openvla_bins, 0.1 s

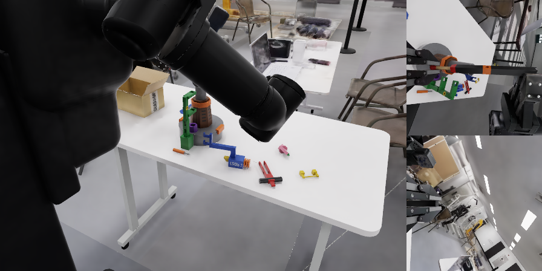R -29 -361 1020, -12 -65 75, 84 34 42, 12. L -135 -253 1119, 79 62 0, -30 37 -88, 9. Camera 631, -1 -85 -52

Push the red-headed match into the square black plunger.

128 128 128 128 128 128 0 128 128 128 128 128 128 0
